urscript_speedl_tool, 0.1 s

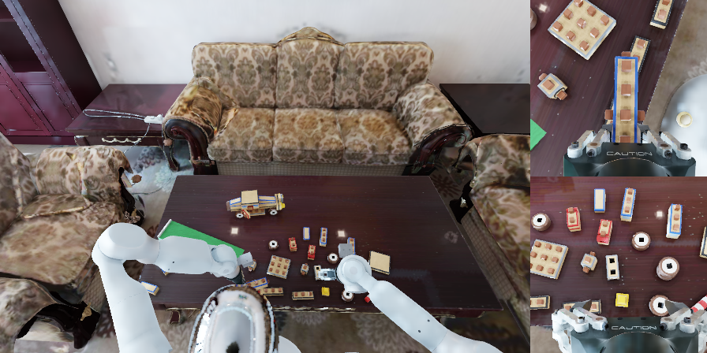R 251 1054 476, 2 93 37, 100 0 -5, 101. L -114 1174 481, 20 98 5, 33 -2 -95, 31. Camera 1262, -2 71 70, 100 3 0

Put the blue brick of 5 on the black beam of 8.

speedl(in_tool([0.000, 0.000, 0.000, 0.00, 0.00, 0.00]), a=5) # right
rq_move(0) # right
speedl(in_tool([0.094, 0.048, 0.083, -0.09, 0.12, 0.98]), a=5) # left
rq_move(255) # left
